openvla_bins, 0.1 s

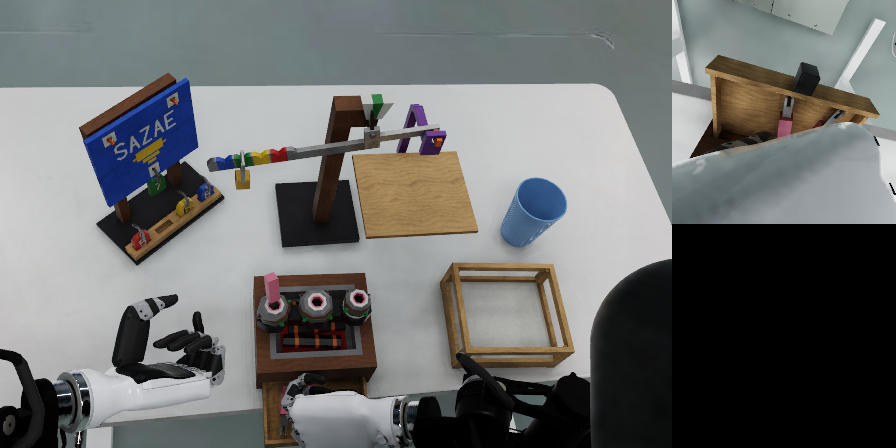R -24 243 857, -19 23 96, -93 28 -25, 24, tips -45 123 183, -47 169 202, -49 123 148, -68 130 137, -88 137 128. L -171 96 722, 8 -71 70, 59 60 54, 28, tips 36 111 189, 39 176 200, 43 125 148, 65 130 140, 85 134 133. Camera 850, 13 -50 -86

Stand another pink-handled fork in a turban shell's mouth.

128 128 129 128 128 128 79 128 128 128 128 128 128 128 128 128 128 128 128 128 128 128 128 128 128 128 128 128 71 128 128 128 128 128 128 128 128 128 128 128 128 128 128 128
